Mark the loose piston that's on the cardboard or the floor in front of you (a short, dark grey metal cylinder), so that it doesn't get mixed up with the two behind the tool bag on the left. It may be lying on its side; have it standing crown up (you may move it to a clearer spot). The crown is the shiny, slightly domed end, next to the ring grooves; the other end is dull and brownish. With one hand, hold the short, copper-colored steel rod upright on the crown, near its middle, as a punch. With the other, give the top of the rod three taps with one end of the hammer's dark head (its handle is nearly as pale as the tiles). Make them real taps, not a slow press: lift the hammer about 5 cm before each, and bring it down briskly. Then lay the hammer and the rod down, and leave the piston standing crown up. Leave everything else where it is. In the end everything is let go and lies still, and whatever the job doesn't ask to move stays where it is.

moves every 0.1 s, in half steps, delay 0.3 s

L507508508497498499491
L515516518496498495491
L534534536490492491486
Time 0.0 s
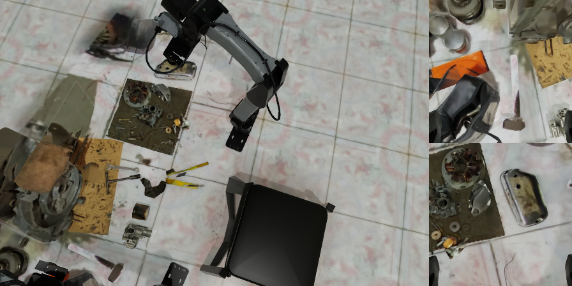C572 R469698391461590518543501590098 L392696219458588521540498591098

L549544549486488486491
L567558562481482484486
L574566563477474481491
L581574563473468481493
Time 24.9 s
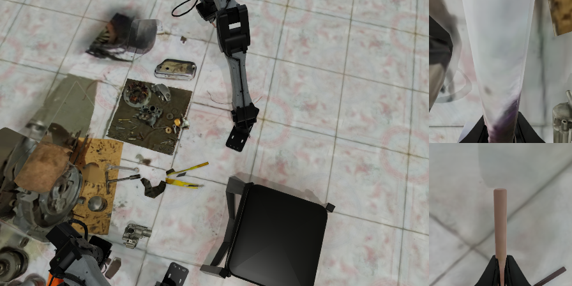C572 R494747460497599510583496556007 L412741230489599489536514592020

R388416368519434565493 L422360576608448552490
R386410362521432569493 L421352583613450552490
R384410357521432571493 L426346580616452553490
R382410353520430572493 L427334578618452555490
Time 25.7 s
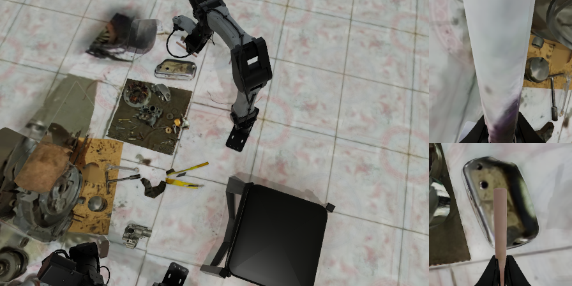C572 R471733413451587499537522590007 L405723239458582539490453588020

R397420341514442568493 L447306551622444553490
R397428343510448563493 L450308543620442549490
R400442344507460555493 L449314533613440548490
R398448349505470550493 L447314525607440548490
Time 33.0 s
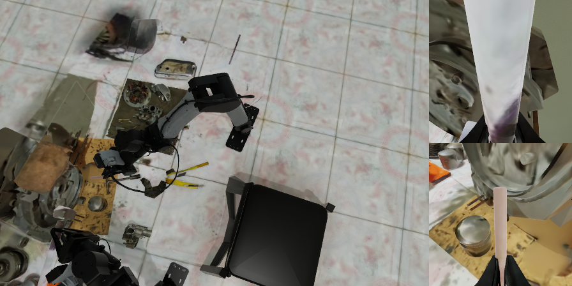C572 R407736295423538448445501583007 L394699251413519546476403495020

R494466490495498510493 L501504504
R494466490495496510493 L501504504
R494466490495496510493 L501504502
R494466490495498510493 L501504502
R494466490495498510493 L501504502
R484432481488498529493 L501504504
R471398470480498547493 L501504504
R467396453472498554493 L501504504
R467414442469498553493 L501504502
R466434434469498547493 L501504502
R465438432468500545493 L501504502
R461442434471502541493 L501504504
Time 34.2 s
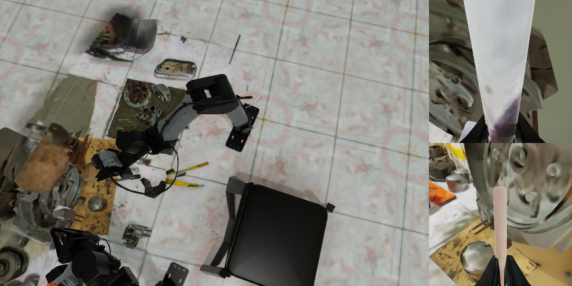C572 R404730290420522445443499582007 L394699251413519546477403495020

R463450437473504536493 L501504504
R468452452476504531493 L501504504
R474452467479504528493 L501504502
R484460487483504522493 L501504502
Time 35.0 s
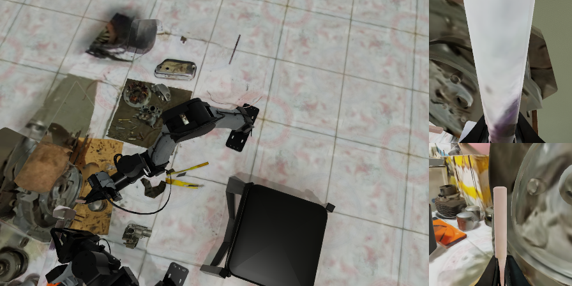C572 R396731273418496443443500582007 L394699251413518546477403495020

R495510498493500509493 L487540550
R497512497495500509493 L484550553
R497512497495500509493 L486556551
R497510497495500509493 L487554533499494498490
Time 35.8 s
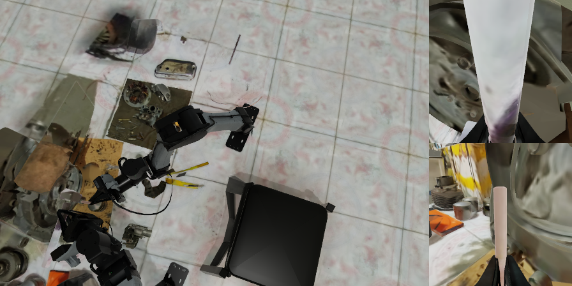C572 R396742273418495443443500582007 L393705264415519550476403497020

R494498496 L495552493499494498490
R494496496 L498546494497494499490
R495496498 L498540494
R497496497 L498530494
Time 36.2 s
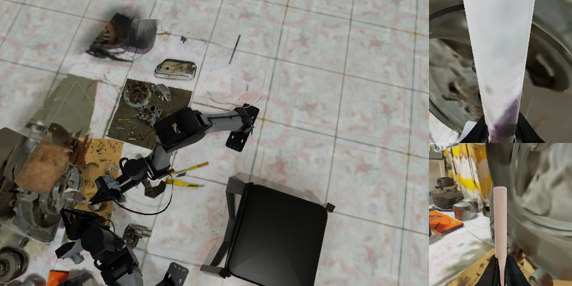C572 R396743273418493443443500582007 L392712265414518549477403495020

R495496498 L500524494
R495496498 L500522494
R497496497 L500526494497496497490
R495496498 L500528494494496496490
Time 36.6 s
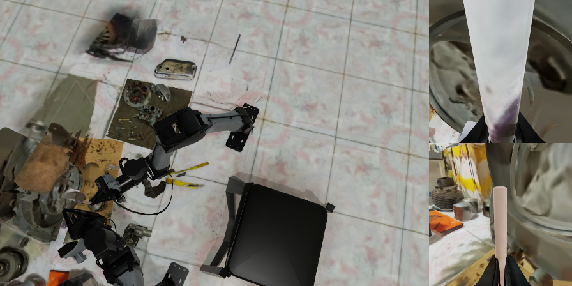C572 R396743273418493443443500582007 L391714265414517548478403494020

R495496498 L502530493494496496490
R495496498 L502532493493496494490
R495496498 L502532493493496494490
R495496498 L502532493493496494490
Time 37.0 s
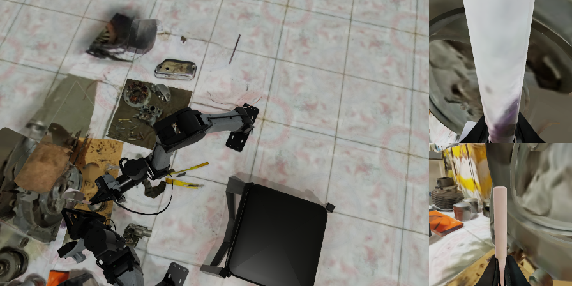C572 R396743273418493443443500582007 L391713265414515548479403493020

R497496497 L502532493491496495490
R497496497 L499532492491496495490
R499496498 L500530494494498496490
R499496498 L500528494494498496490
R499496498 L500526494494498496490
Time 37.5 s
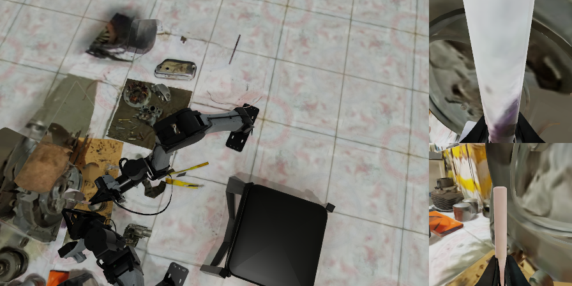C572 R395743273418493443443500582007 L391713265414515548479403493020

L500522494494498496490
L499522496494498496490
L498522494494498496490
L498522494494498496490
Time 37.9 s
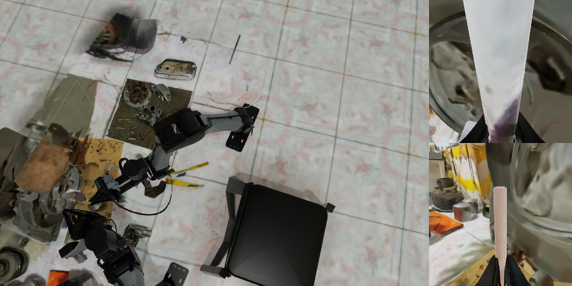C572 R395743273418492443443500582007 L392715265414516548478403493020

L499520496494498496490
L500522496494498496490
L500522496494498496490
L498522494494498496490
L498522494494498496490
L499522496494498496490
L500520496494498496490
R500508500 L499490486494498496490
R500516500 L497456475494498496490
R500516500 L498438479494498496490
R501514502 L497418486
R503514501 L500440494
R501514502 L500478494
R501514502 L502612493491500495490
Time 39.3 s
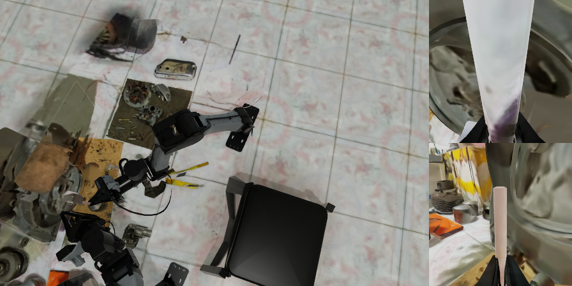C572 R395743273418490443443500582007 L391710263414518547477403494020

R501514502 L502724493489500494490
R503514501 L502660495489500494490
R501514502 L503536492489500494490
R503514501 L506420493486504497490
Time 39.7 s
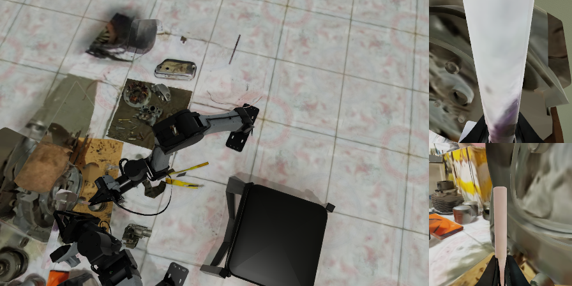C572 R395743273418490444443500582007 L391707263413513548480402490020

R503514501 L503384497485504495490
R503514501 L502400499490504497490
R503514501 L501442497490502495490
R503514501 L504608494484502491490
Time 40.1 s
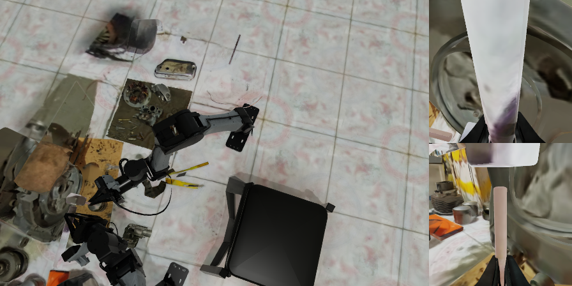C572 R395743273418490444443501582007 L391715262413515547478403491020

R503514501 L502746495478502487490
R502514499 L502688495478502487490
R502514499 L503552492483502489490
R502514499 L507416495486504497490
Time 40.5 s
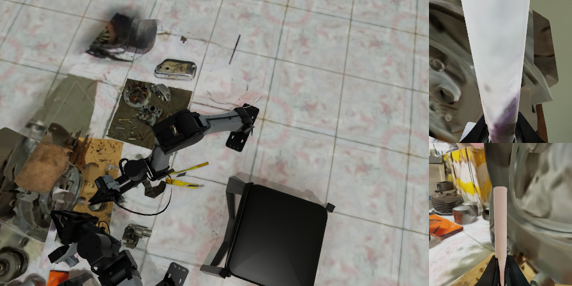C572 R395743273418490444443501582007 L391705263413509548482403486020

R502514499 L505384496485502495490
R502514499 L501400497488502498490
R502514499 L503446497488502496490
R502514499 L504610494481502490490
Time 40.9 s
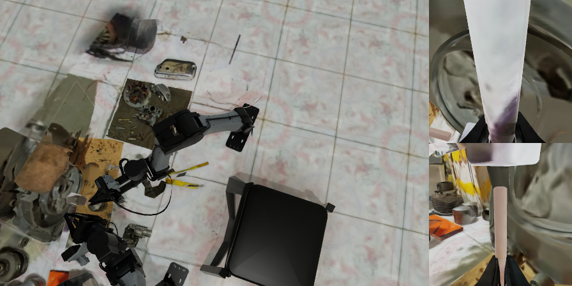C572 R395743273418490444444501583007 L391715262413515547478403491020

R501512502 L502746495478502487490
R501512502 L503686497478502487490
R501512502 L504552494483502489490
R501512502 L507454495486504497490
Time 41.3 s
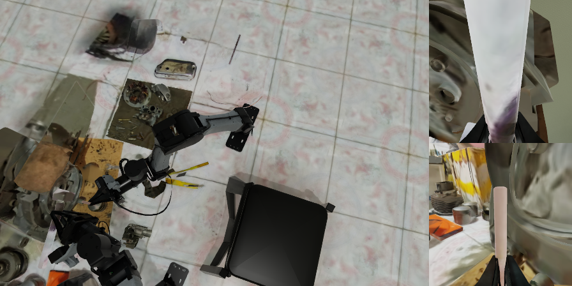C572 R395743273418490444444500583007 L391700263413509548483403486020

R501512502 L506456498485504495490
R501512502 L502484499488502496490
R501512502 L502516499485502495490
R501512502 L504530499484502493490
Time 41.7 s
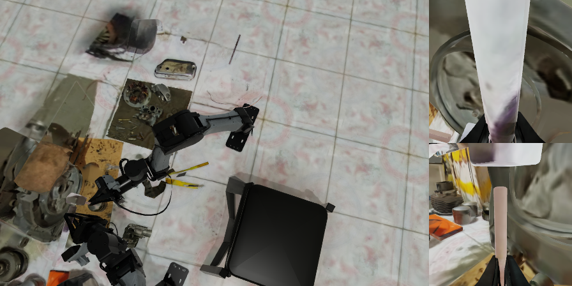C572 R395743273418490444444500583007 L391716262413514547478403490020

R501512502 L502524499487502494490
R501512502 L502520499490502495490
R500512500 L501518497490502497490
R500512500 L502518499490502497490
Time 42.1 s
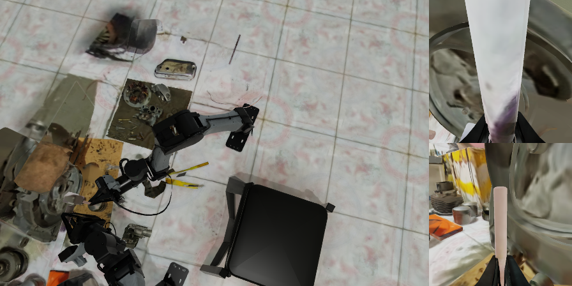C572 R395743273418489444444500583007 L391714262413515547478403491020

R498512501 L502518499490502497490
R498512501 L502518499490502497490
R498512501 L502518499490502497490
R498512501 L502518499492502497490
R498512501 L502518499492502497490
R498512501 L502518499492502497490
R498512501 L502518499492502497490
R500510500 L502518499492502497490
R500508500 L502518499492502497490
R500508500 L502516499492502497490
R500508500 L501516497492500497490
R500508500 L499512498
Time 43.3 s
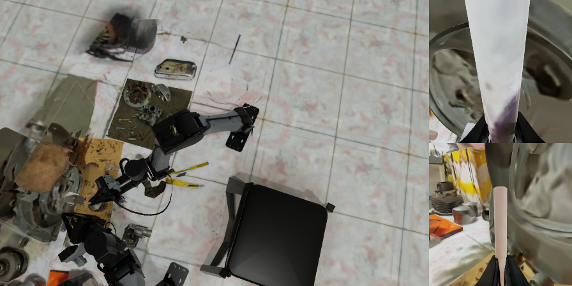C572 R395743273418489444444500583007 L391715262413516547478403492020

R500508500 L499508498
R500506500 L499504498
R500508500 L499504498
R500506500
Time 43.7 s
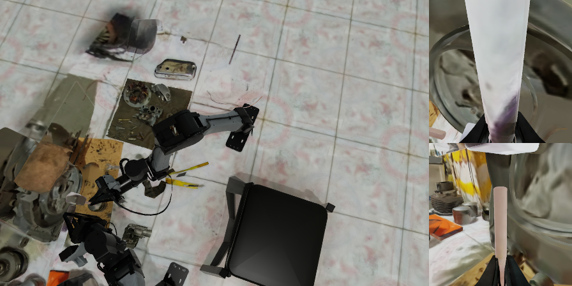C572 R395743273418489444444500583007 L392716262414518547477403495020

R500508500
R500508500
R500504500 L504480488
R500502500 L510458477
R500470500 L525438460
R500436500 L536416449
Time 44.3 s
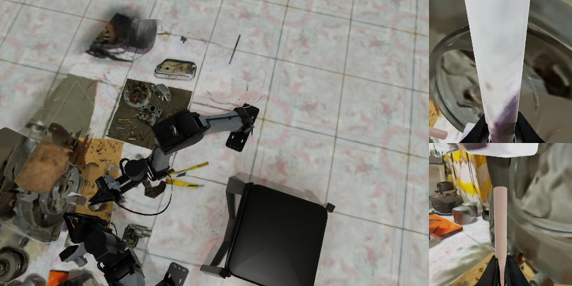C572 R395743273418489444444500583007 L392717262414519547476403496020

R500410500 L536424456506500504490
R500386500 L534448467501500502490
R507384506493500509493 L545488478484508493490
R515382511489500517493 L558514484469514486490
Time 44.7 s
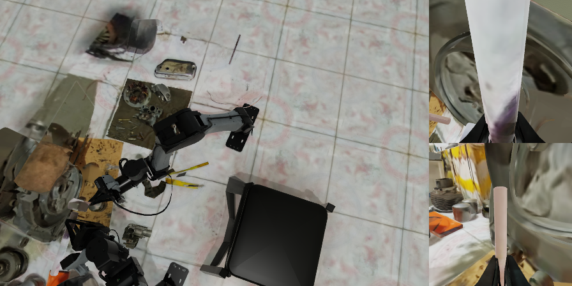C572 R395743273418495444444500583007 L396711256414520547476403497020

R538382526489500517493 L577536489451528480490
R556380538493500516493 L586544494439536475490
R579388555500498506493 L594564498424546470490
R589386562504498500493 L598586498411552464490
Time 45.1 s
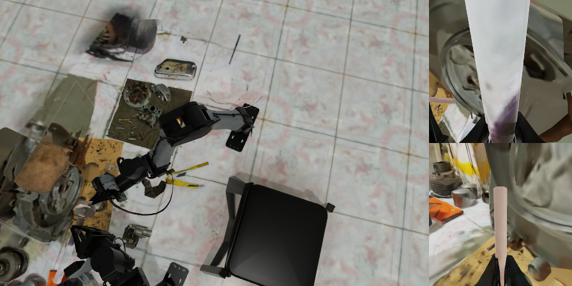C572 R397743274418507444444501583007 L404710253417525550473404505020

R591390567509498496493 L601604490400554460490
R586400567510498494493 L606616480393556458490
R581420563513496490493 L610612463391556457490
R580444561516496485493 L613604449391558457490
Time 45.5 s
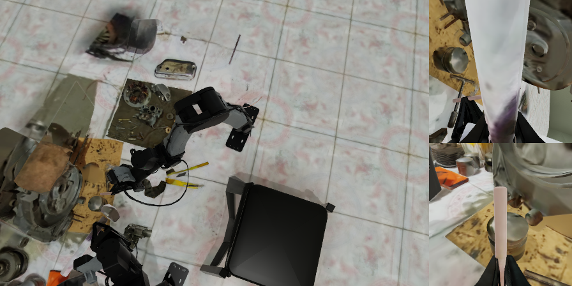C572 R411746282420524445443502582007 L415714255432548556468412536020

R578456557519496484493 L611588433388556456490
R578460555519496482493 L610578420384556455490
R576462556519496482493 L608564408378554453490
R577466558519496482493 L605550396372554453490
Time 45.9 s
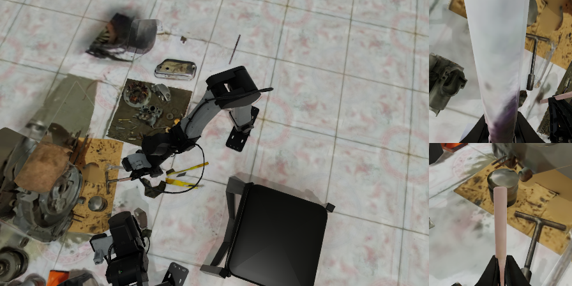C572 R430745296428548450443502582007 L433731258465586537474453584020

R579472559520496479493 L597536387374548453490
R584476560521494477493 L591522381377544454490
R588482564522494474493 L575518374388530456490
R589482568524494473493 L563514370396520459490
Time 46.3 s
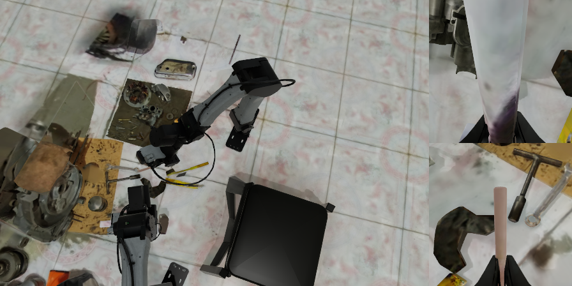C572 R446748307442570458443501582007 L448742259489599502498498600020

R592482569526494473493 L546512370413508465490
R593484573528494472493 L536510372424502470490
R583490570528496474493 L528506375432498475490
R574496568527496476493 L524510375434496481490
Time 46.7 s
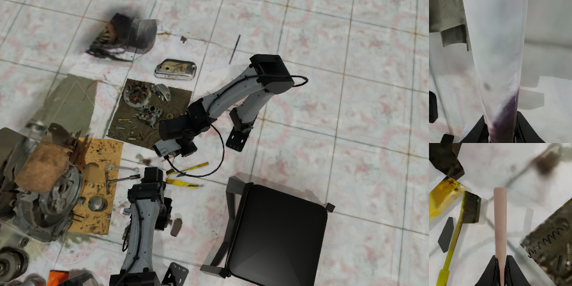C572 R465754320464589471442503582007 L457753259504596474519525595020

R550508551521496488493 L519504374434494485490
R531522540514496497493 L518496377437494488490
R502530521506496509493 L516486378438494490490
R474528504498498518493 L518478375436494491490
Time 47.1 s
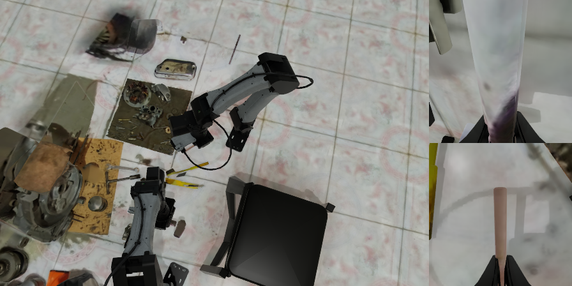C572 R482758331488598486442504581007 L459759259511595470524527593020

R449518490494498528493 L517472373434494491490
R436510484491498532493 L515468369434494491490
R440512485492500529493 L515474374437494493529
R443510486494500528493 L512480377440496494529
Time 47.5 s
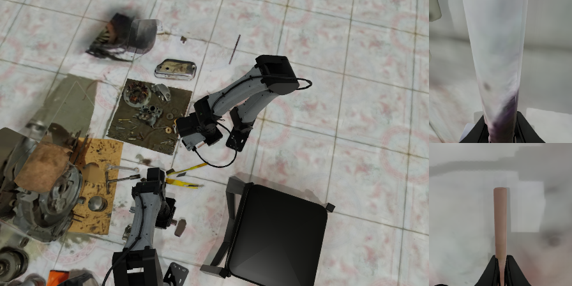C572 R494766338503600496441505581007 L459763259511595471524526593020

R445504485494500528493 L511484380440496496523
R445502487493500526493 L509488385442496495500
R445502487493502526519 L507456386442498501506
R445502487493502526519 L506420384443500507506
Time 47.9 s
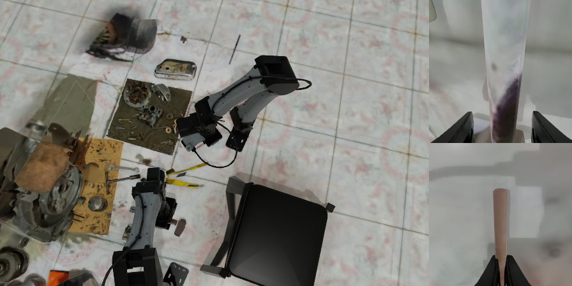C572 R493768337501600494440505580007 L459764260512595471524525594047

R445478487494500528529 L496398420465504527500
R437458499502502532515 L487384456487508544500
R434426502504502533508 L488388479501506547500
R435394500502502532500 L482404488505500545500
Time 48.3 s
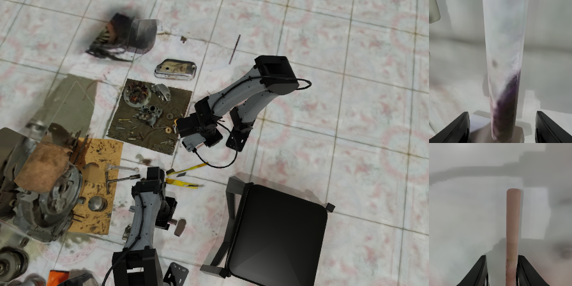C572 R494767335504599490440510580028 L459761261510596472524525594053

R438368490495500532500 L477448453483492534500
R451362489494500528500 L476484423466490524500
R465400494494500524540 L479508403455490516540
R474438495495500519540 L483512397451492513540
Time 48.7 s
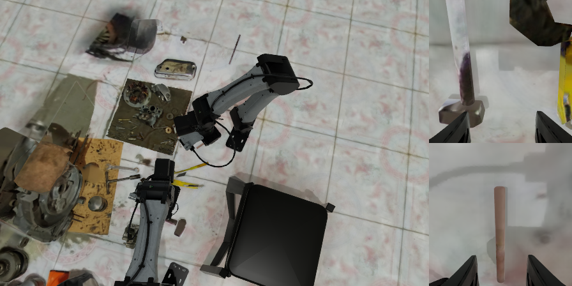C572 R491760337501600495440505580039 L460743275491600501527502596053

R476464494495500519539 L486514398452494510526
R467468492494500522520 L488514397452494508506
R457468489493500526510 L488514397452494508500
R454468488492500529500 L488514397452494508500
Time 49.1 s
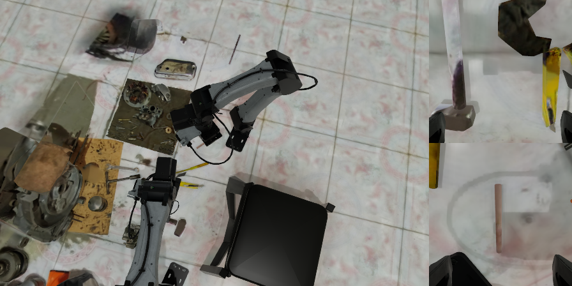C572 R490749337500600495440504580083 L459741277487599504524499597093

R452468487492500529500 L488514397452496508500
R452468487492500529500 L488514397452496508500
R452468487492500529500 L488514397452496508500
R452468487490500530500 L490514397452496508500
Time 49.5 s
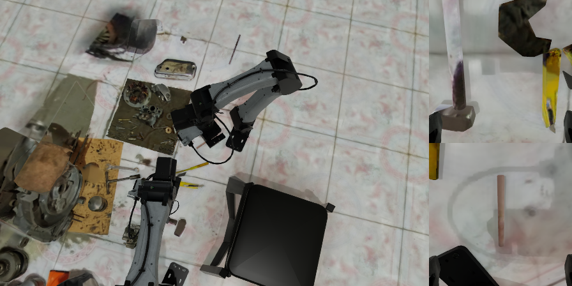C572 R492749337503600496440505580097 L459741277486599504524499597097

R449468486490500530500 L490514397452496508500
R449468486490500530500 L490514397451496506500
R450468487493500531500 L490514399451496506500
R450468487493500531500 L492514398451496506500
R450468487493500531500 L492514398451496506500
R449468486490502530500 L492514398451496506500
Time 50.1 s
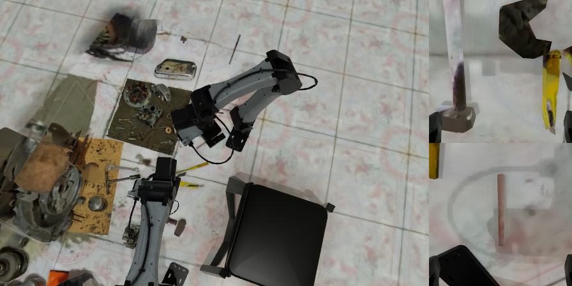C572 R492749337503600496440505580097 L458741277486599504524499597097

R449468486490502530500 L492514398451496506500
R453470484491500527500 L492514398451496506500
R456474487491500527500 L492512404453498506500
R456476487493500526500 L492510409457498504500
R456476487492500524500 L493510410457498504500
R456476487492500524500 L493510410457498504500
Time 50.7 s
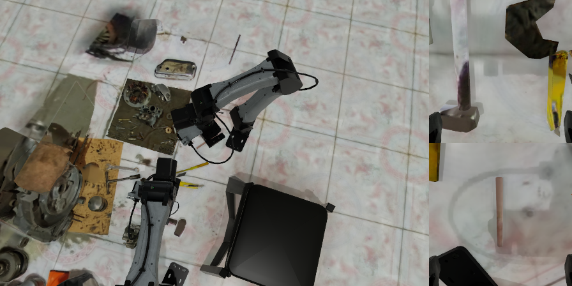C572 R491748337501600496440504580097 L458741275485599502523501597097

R456476487492502524500 L493510410457498504500
R456476487492500524500 L494510412457498504500
R456476487492500524500 L494510412457498504500
R456476487492500524500 L495508416458498503500
R456476487492500524500 L495508420461498505500
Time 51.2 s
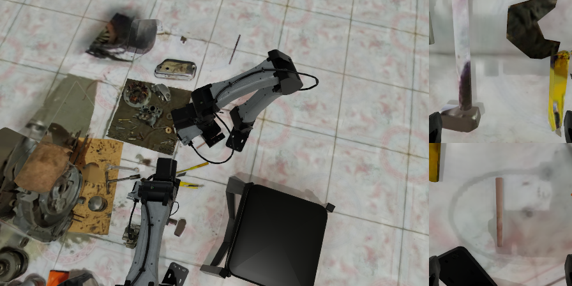C572 R491748337500600495440504580097 L458741275485599501523502597097

R456476487492500524500 L495508422463498504500
R461480487492500523500 L495508422463500504500
R473486491493500516500 L496506424463500504500
R485494495497500508500 L495506427465500503500
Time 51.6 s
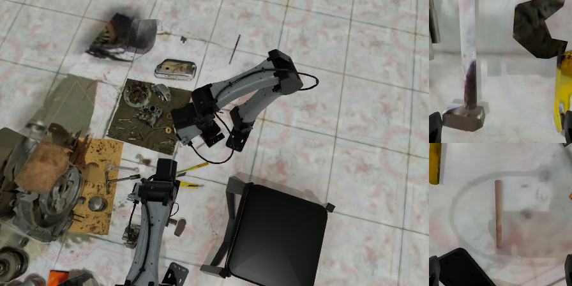C572 R490748337498600495440503580097 L458741274484599499522504597097

R490496497 L495504427465500503500
R493498498 L495504427465500503500
R493498498 L495504427465500503500
R493498498 L495504427465500503500
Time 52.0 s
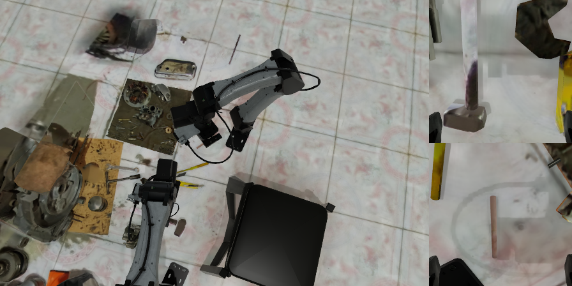C572 R487746336492599492440501580097 L458742273484599499522505597097

R496498500 L495504427465500503500
R496498500 L495502431467500502500
R496498500 L496500439468500502500
R496498500 L497500449475500501500
R493498498 L498500456477500501500
R496498500 L498500458479500502500
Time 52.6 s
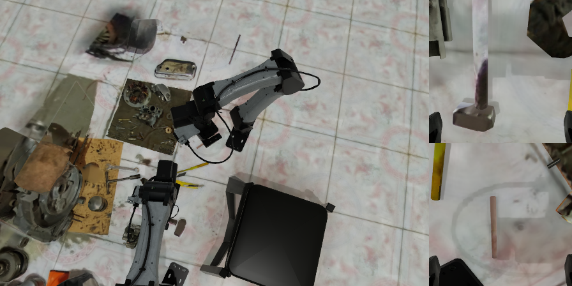C572 R487746336491599492440501580097 L457742270484598494522510597097

R496498500 L498500458479500502500
L497500458479500502500
L497498460479500502500
L497498460479500502500
L497498460479500502500
L497498460479500502500
L497498460479500502500
L499498464481500501500
L499496470485500500500
